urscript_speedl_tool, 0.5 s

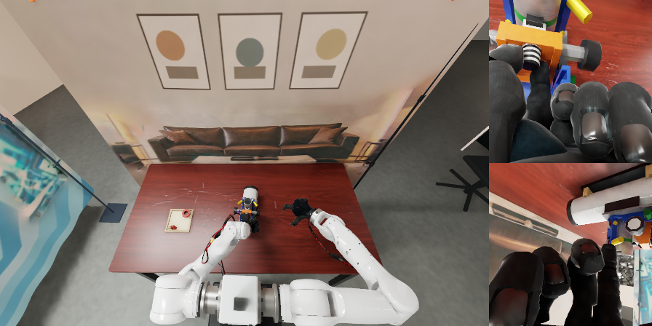R 233 1035 474, -41 90 -13, 31 0 -95, 73, tips -77 -109 163, -51 -199 171, -30 -151 102, -14 -149 95, -2 -130 70. L -12 1098 509, -27 33 91, 69 72 -6, 14, tips -18 143 198, -6 156 185, -1 133 118, 2 131 100, 14 126 83. Camera 1282, -1 77 63, 100 2 0

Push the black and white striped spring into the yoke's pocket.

speedl(in_tool([0.000, 0.000, 0.000, 0.00, 0.00, 0.00]), a=5) # right
rq_move(56) # right
set_thumb([0.000, 0.000, 0.000]) # right
set_index([0.000, 0.000, 0.000]) # right
set_middle([0.000, 0.000, 0.000]) # right
set_ring([0.000, 0.000, 0.000]) # right
set_little([0.000, 0.000, 0.000]) # right
speedl(in_tool([-0.001, -0.001, 0.001, 0.00, 0.00, 0.00]), a=5) # left
rq_move(192) # left
set_thumb([-0.007, -0.006, 0.003]) # left
set_index([-0.003, 0.007, 0.004]) # left
set_middle([0.000, 0.000, 0.000]) # left
set_ring([0.000, 0.000, 0.000]) # left
set_little([0.000, 0.000, 0.000]) # left
